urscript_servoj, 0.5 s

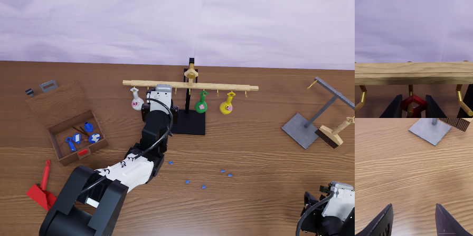R joints -18 24 28 -43 -5 -4, 203 -299 185, 77 -15 -62, -19 -98 0, 38. L joints -25 110 53 49 -21 -2, 503 97 198, 99 -4 -13, -5 -100 -1, 24. Camera 66 59 849, 47 -1 -88, 1 -100 2
servoj([-0.3158, 0.4243, 0.4947, -0.7444, -0.0850, -0.0754]) # right
rq_move(156) # right
servoj([-0.4289, 1.9217, 0.9234, 0.8479, -0.3612, -0.0343]) # left
rq_move(192) # left

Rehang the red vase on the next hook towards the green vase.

rq_move(154) # right
servoj([-0.4333, 1.8677, 0.8807, 0.8408, -0.3628, -0.0413]) # left
rq_move(207) # left
